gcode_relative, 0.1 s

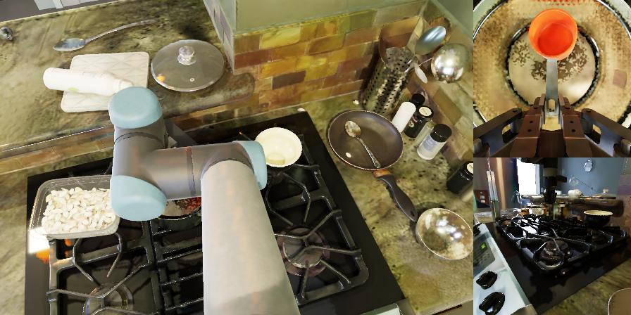R 555 46 129, 0 1 -100, -87 -49 -1, 13. Camera 159 -3 827, 53 -15 -83, -28 -96 0

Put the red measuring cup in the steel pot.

G91 G1 X0.4 Y0.4 Z-3.4 A0.0 B0.0 C0.0 S0.0
